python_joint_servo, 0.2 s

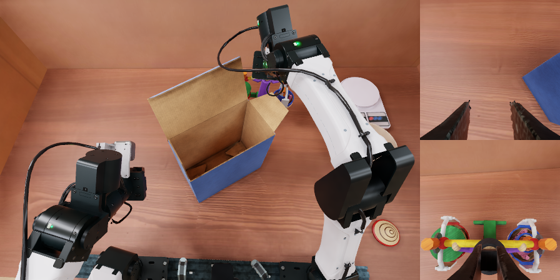R joints 19 121 121 -54 15 18, 526 -125 252, 63 -7 -77, -9 -100 2, 14. L joints -13 44 45 -51 -9 -11, 226 225 208, 64 1 -77, 2 -100 0, 35. Camera 49 6 752, 44 5 -90, 3 -100 -4
right.servo_j([0.328, 2.105, 2.119, -0.946, 0.257, 0.312])
right.gripper.move(0.014)
left.servo_j([-0.235, 0.775, 0.781, -0.898, -0.151, -0.185])
left.gripper.move(0.035)

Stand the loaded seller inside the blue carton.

right.servo_j([0.334, 2.068, 2.137, -0.940, 0.270, 0.309])
right.gripper.move(0.000)
left.gripper.move(0.036)
